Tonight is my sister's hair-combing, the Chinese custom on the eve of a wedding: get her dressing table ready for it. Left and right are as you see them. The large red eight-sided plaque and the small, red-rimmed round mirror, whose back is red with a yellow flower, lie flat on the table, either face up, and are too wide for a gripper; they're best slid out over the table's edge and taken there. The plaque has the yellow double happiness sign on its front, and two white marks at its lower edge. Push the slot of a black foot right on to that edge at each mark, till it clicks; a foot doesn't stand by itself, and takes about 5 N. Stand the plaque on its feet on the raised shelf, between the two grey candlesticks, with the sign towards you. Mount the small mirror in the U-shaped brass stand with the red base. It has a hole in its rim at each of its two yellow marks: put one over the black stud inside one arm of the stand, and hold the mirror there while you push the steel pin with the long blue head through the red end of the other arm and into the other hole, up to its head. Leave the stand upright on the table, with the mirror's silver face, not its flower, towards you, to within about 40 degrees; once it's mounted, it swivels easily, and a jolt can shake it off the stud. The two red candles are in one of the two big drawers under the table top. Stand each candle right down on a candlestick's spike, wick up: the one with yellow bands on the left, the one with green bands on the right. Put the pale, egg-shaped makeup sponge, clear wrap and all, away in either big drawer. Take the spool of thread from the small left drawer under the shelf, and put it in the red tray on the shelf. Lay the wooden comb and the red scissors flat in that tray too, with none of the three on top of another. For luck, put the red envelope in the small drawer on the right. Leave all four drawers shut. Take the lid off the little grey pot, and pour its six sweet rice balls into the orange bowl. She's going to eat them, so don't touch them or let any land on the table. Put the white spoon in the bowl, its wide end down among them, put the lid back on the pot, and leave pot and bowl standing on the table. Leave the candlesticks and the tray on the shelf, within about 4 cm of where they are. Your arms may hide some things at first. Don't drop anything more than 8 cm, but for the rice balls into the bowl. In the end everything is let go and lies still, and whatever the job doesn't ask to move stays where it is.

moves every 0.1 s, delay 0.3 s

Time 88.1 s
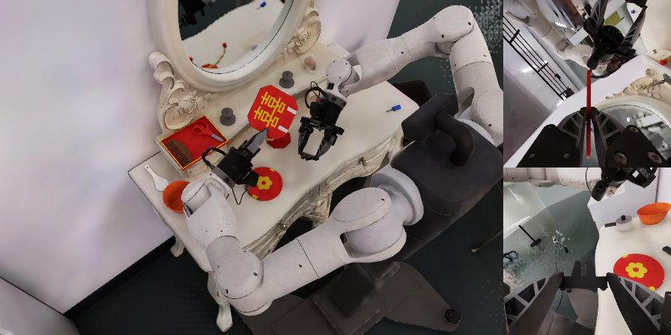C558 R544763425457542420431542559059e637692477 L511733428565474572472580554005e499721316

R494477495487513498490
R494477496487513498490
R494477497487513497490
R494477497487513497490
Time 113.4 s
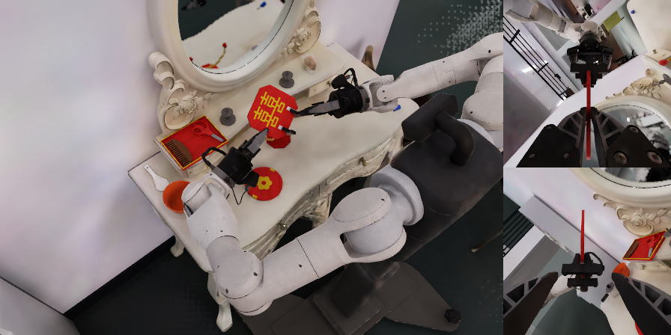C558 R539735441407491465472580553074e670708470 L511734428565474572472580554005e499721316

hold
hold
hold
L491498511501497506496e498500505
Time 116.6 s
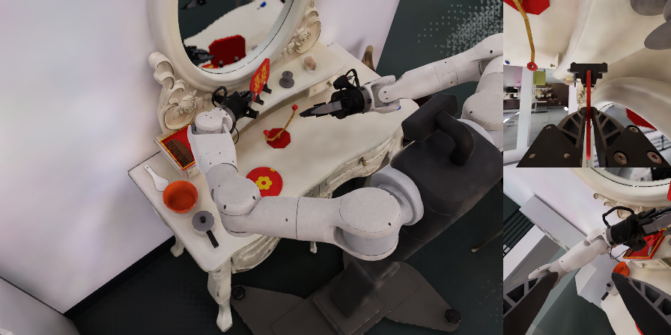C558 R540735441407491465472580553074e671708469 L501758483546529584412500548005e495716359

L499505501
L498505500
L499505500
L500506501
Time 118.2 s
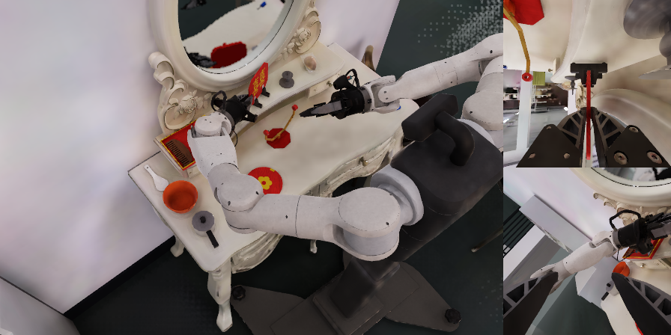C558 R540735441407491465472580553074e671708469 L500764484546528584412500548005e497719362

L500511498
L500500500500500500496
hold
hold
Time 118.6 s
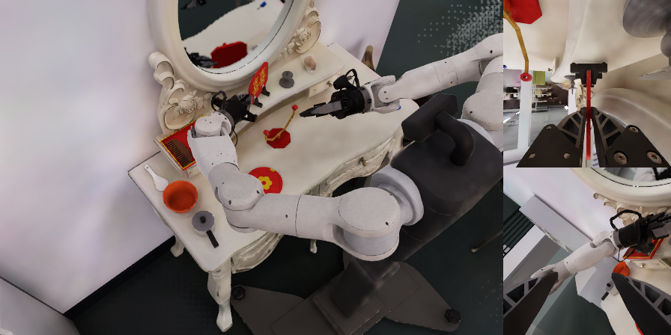C558 R540735441407491465472580553074e671708469 L500764485546527585412499548005e497720363

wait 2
L499501500500500500516
L499501500500500500516
L500501500500500500512
hold
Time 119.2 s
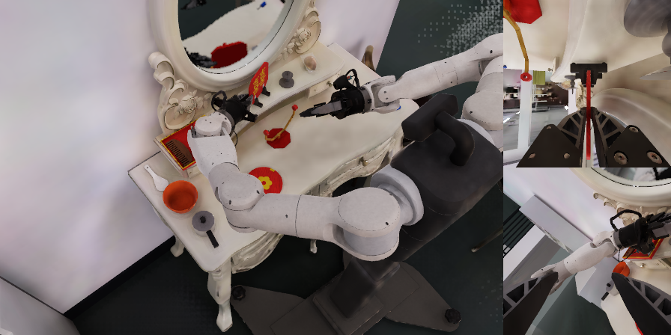C558 R540735441407491465472580553074e671708469 L500764485546527585412499548006e498720363

hold
hold
hold
hold
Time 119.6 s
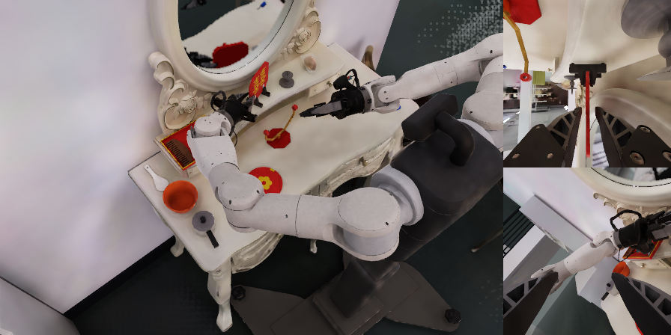C558 R540735441407491465472580553074e671708469 L500764485546527585412499548019e497719362

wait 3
L493485487500500500517
L486469475500500500517
L487474482501499500510
L500489496
L503499500
hold
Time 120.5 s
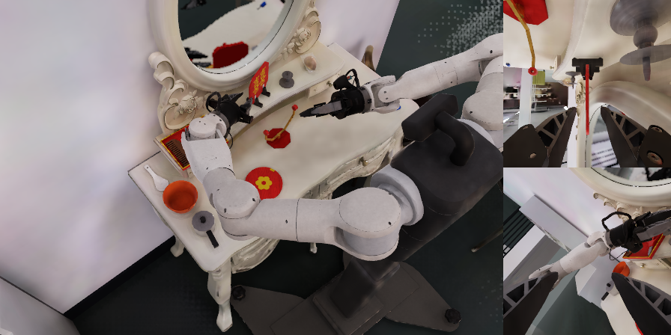C558 R540735441407491465472580553074e671708469 L496758479545528585412499547035e495717357

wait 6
L500499500500499498500e500502499
L500498499501495493500e500507492
L499497497502490485500e501514483
L497497493502486479500e502520474
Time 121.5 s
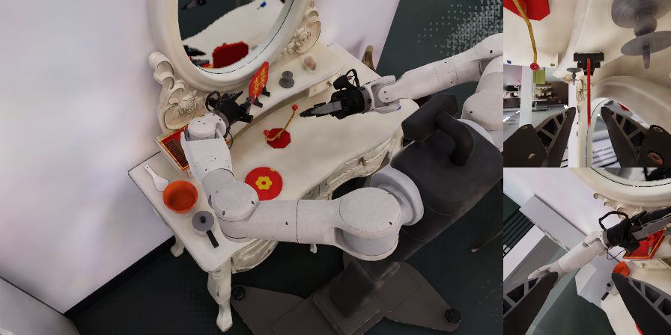C558 R540735441407491465472580553074e671708469 L497756479545527585412500547035e494716354

L493497487502483475500e504522466
L489497480500481472500e506521459
L487500473497481471500e508517454
L489501468495482473500e510512452
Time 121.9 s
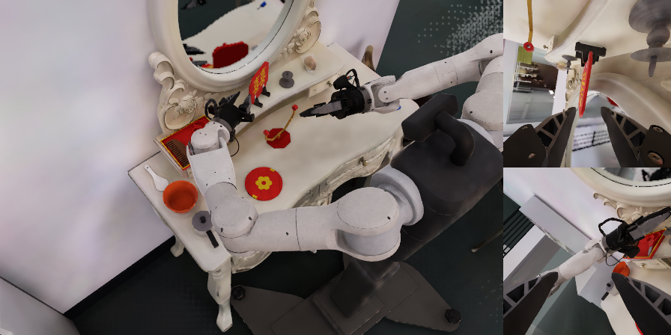C558 R540735441407491465472580553074e671708469 L494754477534514593407520531035e495722346

L493504464492484475500e511506452
L501505463490487478500e511499455
L509505464489490482500e510493460
L517505468489494485500e509491466
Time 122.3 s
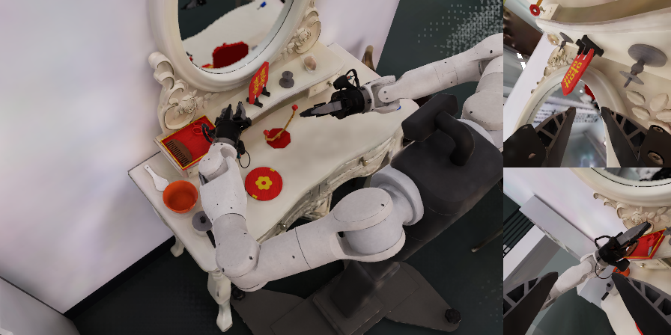C558 R540735441407491465472580553074e671708469 L487755465511510599418557503035e498727328

L520504474490497489500e507490474
L519504480492499492500e505491482
L513502488495500495500e503494490
L506501496e501498496
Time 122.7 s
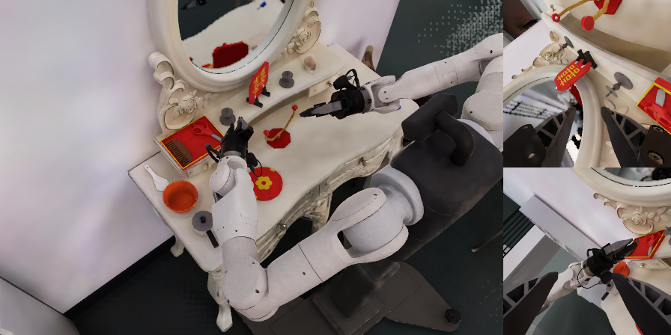C558 R540735441407491465472580553074e671708469 L489757451501525597436575481035e502725313

hold
hold
hold
hold
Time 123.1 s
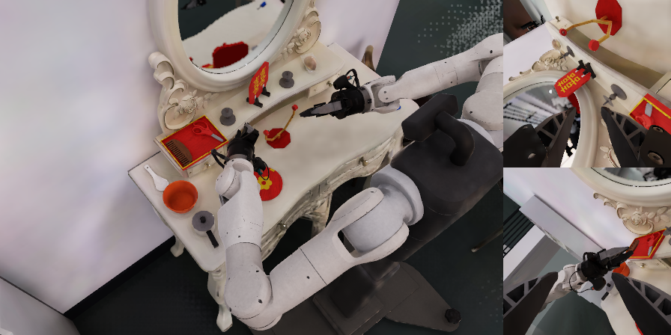C558 R540735441407491465472580553074e671708469 L493758447502531595441577476035e504723309

L496499500501499500500e500501500
L483495500501493498500e501502499
L464492499502484495500e503504498
L447490494502477491500e504507497
L435494485501472487500e506508496
L426499473501467483500e507509495
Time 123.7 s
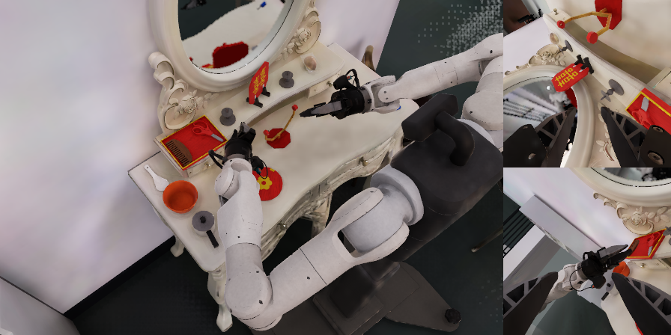C558 R540735441407491465472580553074e671708469 L491757447498530595443578474035e504723309

L425508459500463478500e509510493
L430519445498461473500e510510492
L443529433497461469500e511509490
L461537426498462464500e513509489
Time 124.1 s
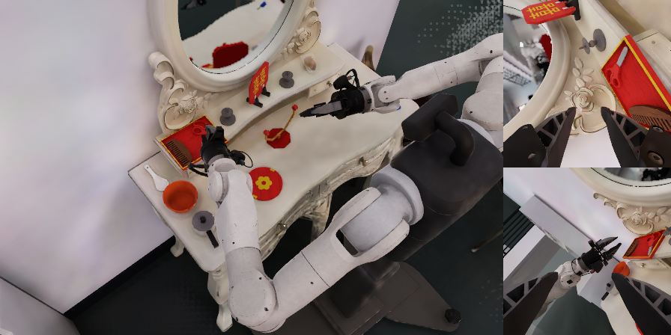C558 R540735441407491465472580553074e671708469 L461755438462533586479588457035e507727307

L482542425499465461500e514508488
L502541429499468459500e514507487
L520535437501471458500e514505487
L532524449503475460500e514504487
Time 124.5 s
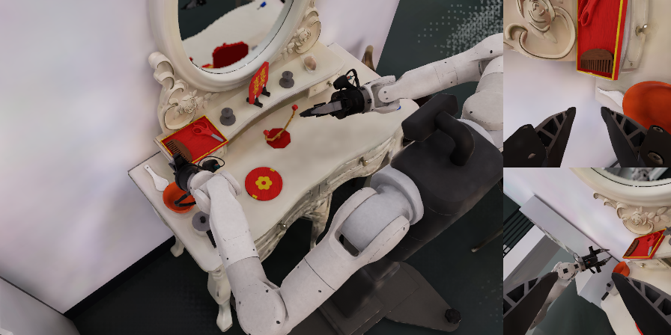C558 R540735441407491465472580553074e671708469 L441768411444561557546579461035e511730303

L538515460504480463500e513503488
L537505471506484468500e512501489
L532498480506487474500e510500490
L524496486504491481500e507500493
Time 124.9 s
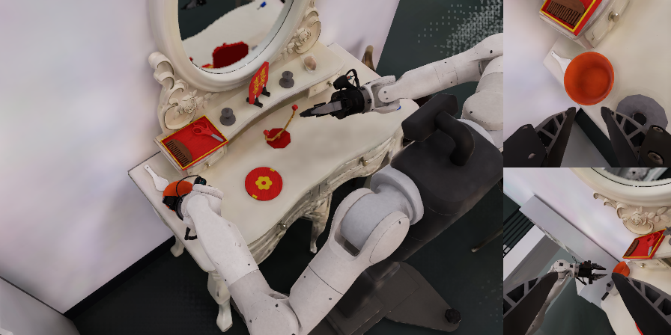C558 R540735441407491465472580553074e671708469 L452781387471587541593536490035e517732298

L514496492502495489500e504500496
L505499497501498496500e502500499
hold
hold
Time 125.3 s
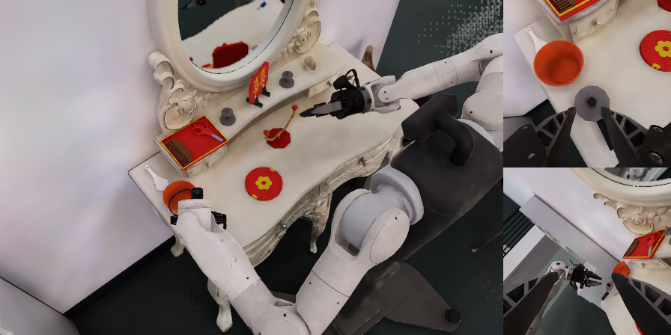C558 R540735441407491465472580553074e671708469 L464780380495589545600502507035e521733294

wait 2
L499505502
L499509504
L500510505
L499509505
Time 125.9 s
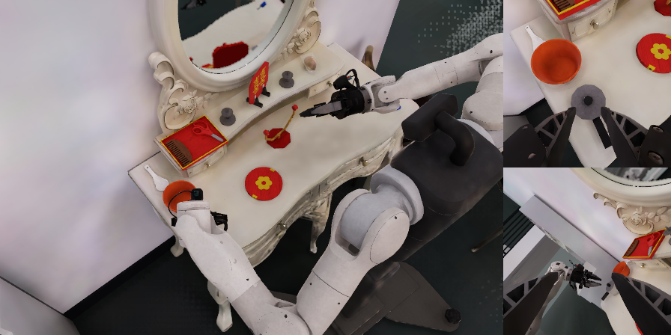C558 R540735441407491465472580553074e671708469 L465780380496589545600500508035e521733294

L500508504
L500508504
L499507504
L499506503
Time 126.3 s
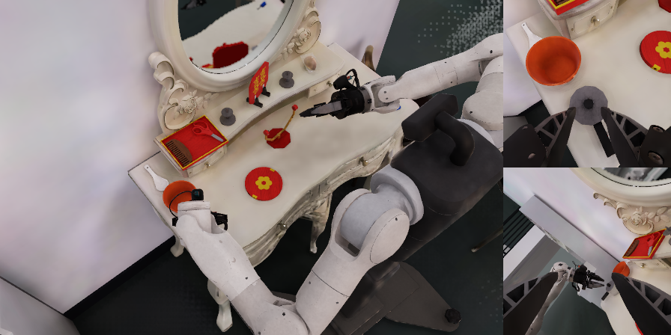C558 R540735441407491465472580553074e671708469 L465784382496589545600500508035e521734295

L499505503
L500505503
L499503502
L499503501e497496499
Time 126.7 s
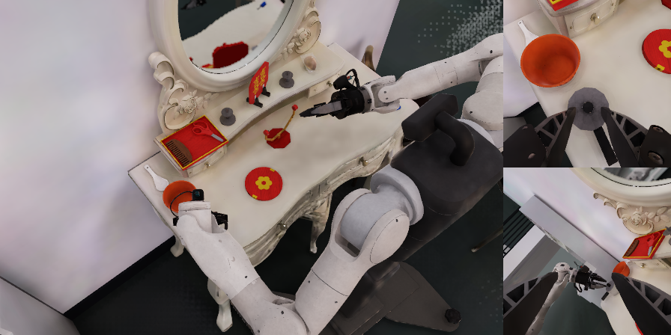C558 R540735441407491465472580553074e671708469 L465787383496589545600500508035e521735296

L499504502e497496499
L500506501
L500505502
L499504502
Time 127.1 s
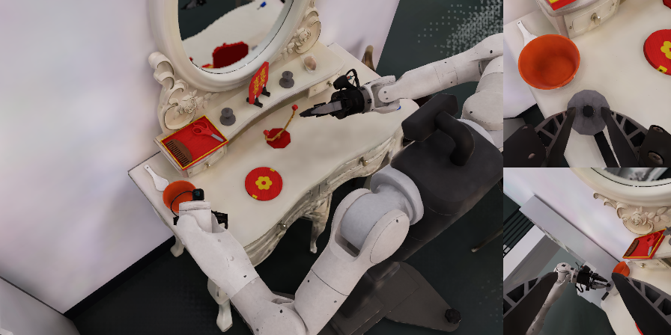C558 R540735441407491465472580553074e671708469 L465788384496589546600500508035e520736297

L499504502
L499504502
L499504502
L499504502
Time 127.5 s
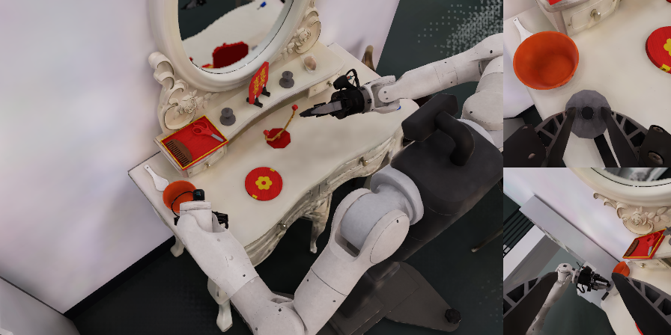C558 R540735441407491465472580553074e671708469 L465790385496589545600500508035e520736297

L499503502
L499502501500500500465
L499501500500500500465
L499500500500500500478
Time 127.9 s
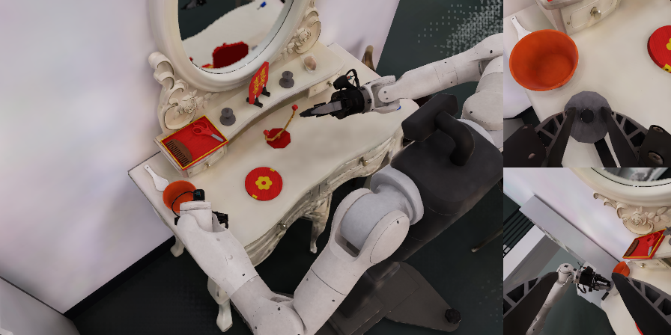C558 R540735441407491465472580553074e671708469 L465791385496589545600500508035e520736298

L500500500500500500484
L500500500500500500484
L500500500500500500484
hold
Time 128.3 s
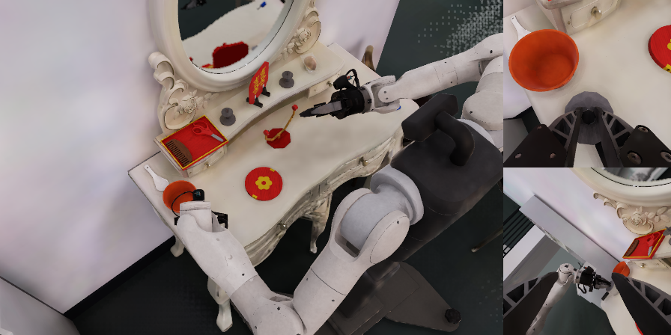C558 R540735441407491465472580553074e671708469 L464792386496589545600500508017e519736298

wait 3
L500489500
L501477500
L505480504
L511491506
L514497507
L513497507
L512497507
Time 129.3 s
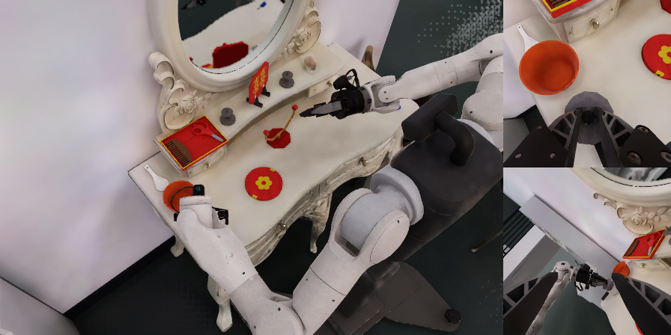C558 R540735441407491465472580553074e671708469 L466786386496589545600500508017e519735297

L513498507
L513500507
L514501508e492481493
L513500508e488470490
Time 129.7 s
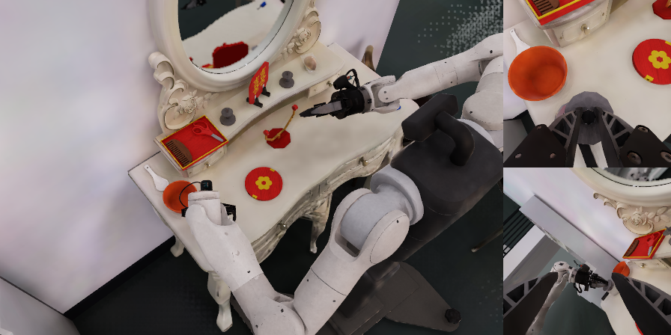C558 R540735441407491465472580553074e671708469 L471784389496589546600500508017e519735297

L513501504
L514502505
L512501505e493484498
L512502505e493485499
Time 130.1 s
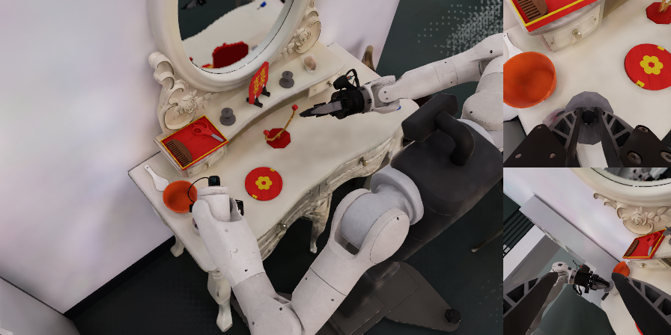C558 R540735441407491465472580553074e671708469 L476784393496589546600500509017e517729295

L513503506
L514504507
L513502508e494491502
L513502507e493489501
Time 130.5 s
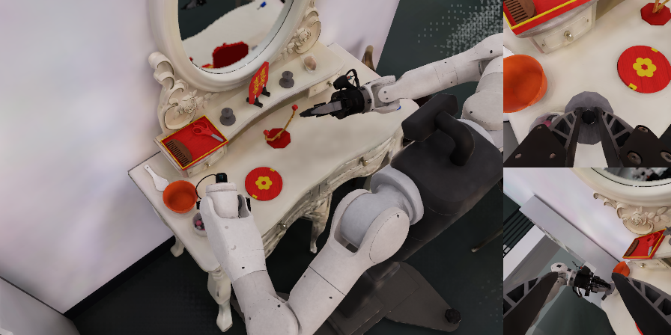C558 R540735441407491465472580553074e671708469 L481785395496589546600500509017e515725294

L513502505
L509506504
L505509503e494492502
L503511502e492487502
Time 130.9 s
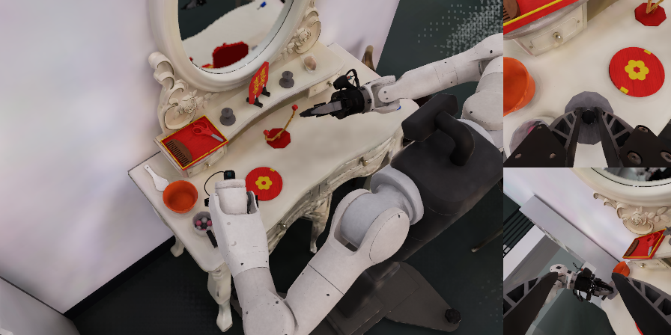C558 R540735441407491465472580553074e671708469 L486786398496589545600500508017e514722295

L502511500
L502510500
L501507501e493489503
L500507500e491484503
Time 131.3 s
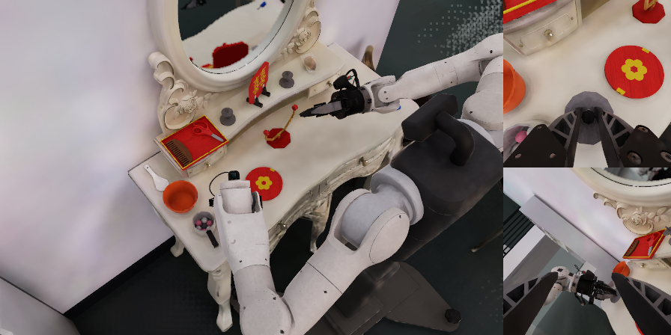C558 R540735441407491465472580553074e671708469 L488789399496589546600500508017e512720295

L498506499
L499507499
L498505500e495491503
L499505500e494489504
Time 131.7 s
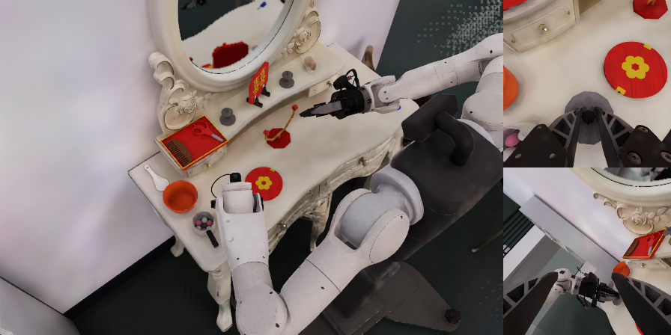C558 R540735441407491465472580553074e671708469 L489793399497589546600500508017e510717296

L498504499
L499505499
L498505500
L499505500
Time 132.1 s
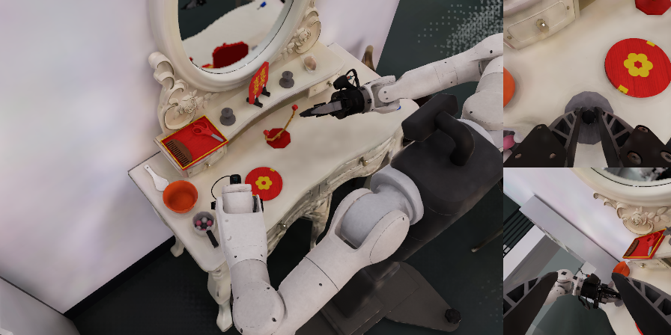C558 R540735441407491465472580553074e671708469 L489795399497589546600500508017e509715297

L500505500e496495503
L500505500e496493503
L498504499
L498504499
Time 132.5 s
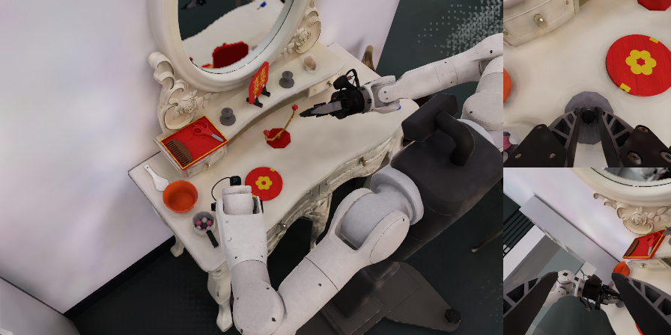C558 R540735441407491465472580553074e671708469 L489797399497589546600500508017e509716297

L498505500
L499503500
hold
hold
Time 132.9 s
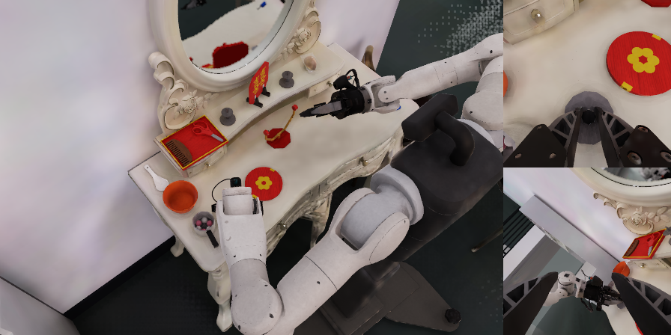C558 R540735441407491465472580553074e671708469 L489798399496589545600500508017e508715298

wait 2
L499502500
L500504500
L501504500
L500504500
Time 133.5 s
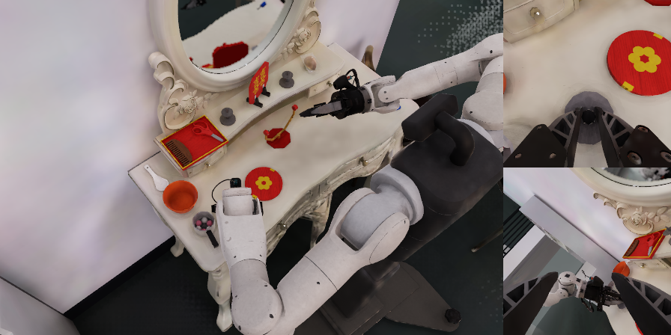C558 R540735441407491465472580553074e671708469 L489799399496589546600500508017e508716298

L500505500
L501504500
L501504500e497497502
L501506499e497497503
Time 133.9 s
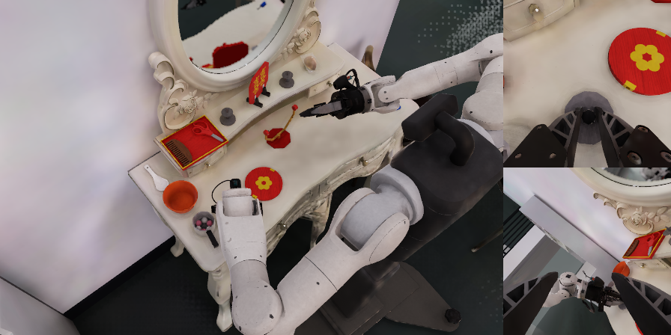C558 R540735441407491465472580553074e671708469 L489801399496589545600500508017e509717298

L500500500
L500500500500500500490
hold
hold
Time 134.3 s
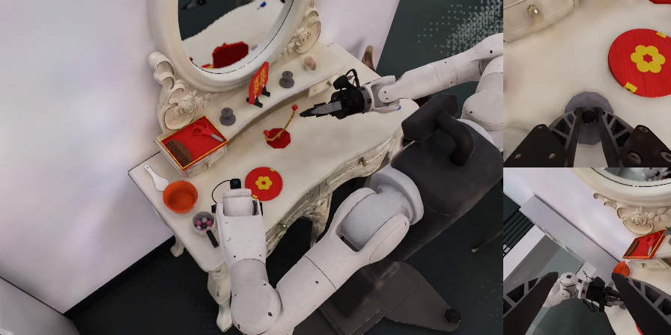C558 R540735441407491465472580553074e671708469 L489801400496589546600500508017e508716299

hold
hold
L500501499500500500517
L500500500500500500517
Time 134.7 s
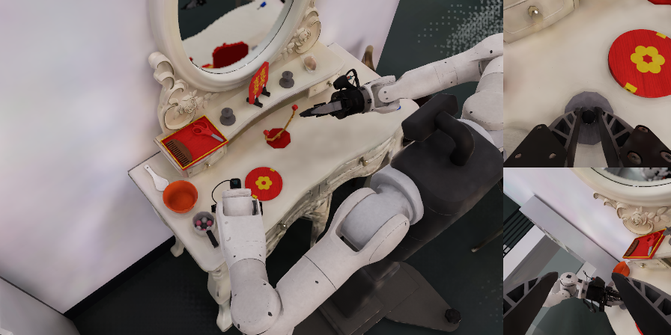C558 R540735441407491465472580553074e671708469 L489801400496588546600500508017e508716299

L500500500500500500515
hold
hold
hold
hold
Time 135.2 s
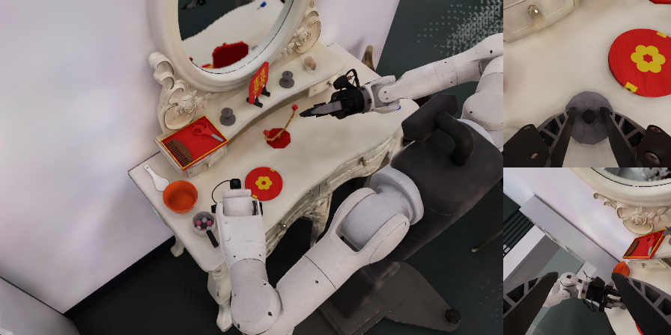C558 R540735441407491465472580553074e671708469 L488801400496588547600500508033e508715299

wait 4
L501488495
L501475491
L500468490
L502470489
L502483492
L501495497
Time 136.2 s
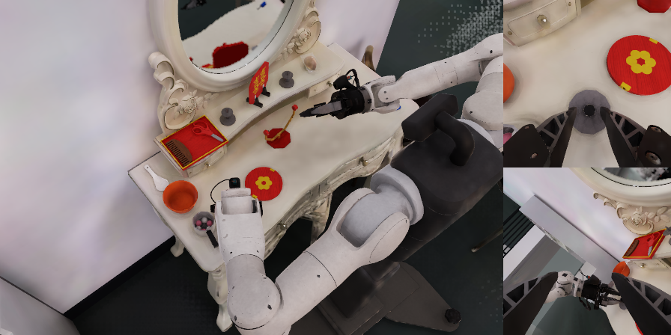C558 R540735441407491465472580553074e671708469 L488794398496588547600500508033e506704299

hold
hold
hold
L500500500e500500500
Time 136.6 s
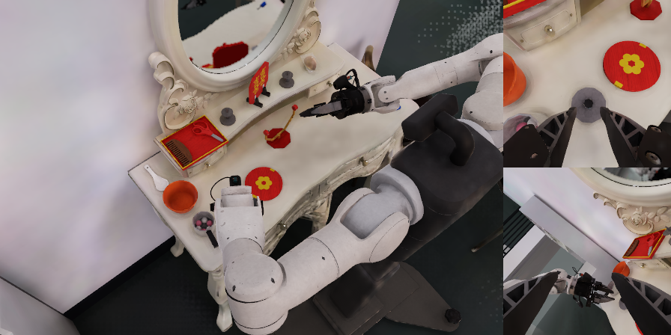C558 R540735441407491465472580553074e671708469 L489789395496588546600500508033e505687302

L499502499501499500500e501498499
L498504497503498500500e502496499
L496506493505497501500e503493498
L494507490506496501500e504492497
L494507486507495501500e505491496
L491506483508494502500e506490495
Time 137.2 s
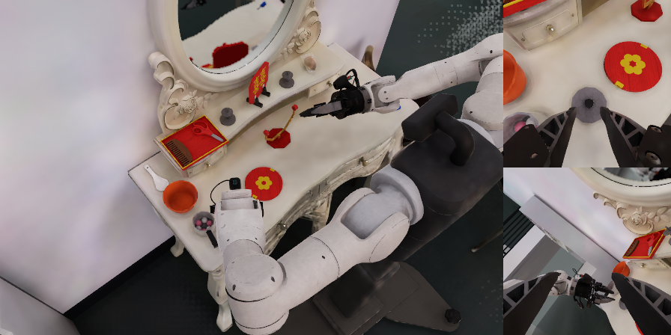C558 R540735441407491465472580553074e671708469 L489790395495587549600500510033e505686302

L490505479509493502500e507489495
L490502475509492502500e508489494
L488500471509490503500e510489492
L488496470510489503500e511490492
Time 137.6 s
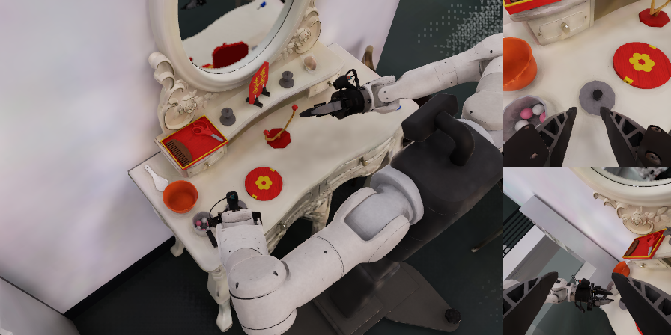C558 R540735441407491465472580553074e671708469 L486792389489580559598500517033e507682300

L490494468510489503500e511491491
L490492468509489503500e511492491
L491492469508490503500e511493492
L492491472507491503500e510494493
